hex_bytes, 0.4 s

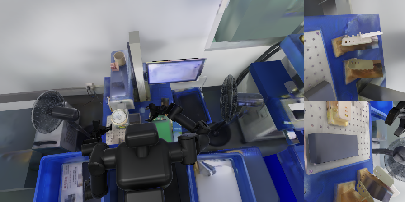R -90 1302 546, -84 54 -1, -2 0 100, 100. L -414 1280 468, 16 57 81, 98 -2 -18, 107. Camera 1384, -2 89 46, 100 2 0

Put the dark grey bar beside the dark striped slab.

8617E186A90680576E0EE800800800800800800000
